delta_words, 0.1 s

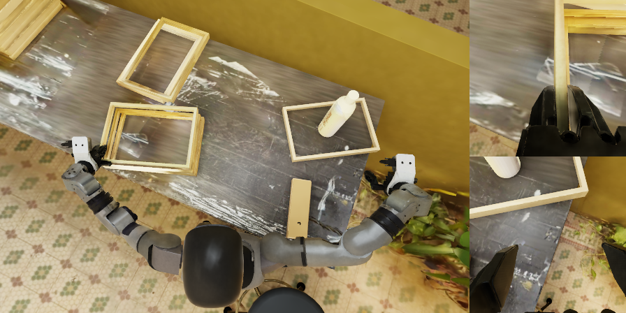R 425 776 195, 2 80 59, 100 1 -6, 80. L -450 840 306, 7 60 80, 100 -2 -8, 10. Camera 917, -1 95 31, 100 1 0

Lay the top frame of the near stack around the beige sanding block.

R right 3 down 6 near 5 tipnear 2 cw 1 open 1 L up 31 tipaway 0 close 10
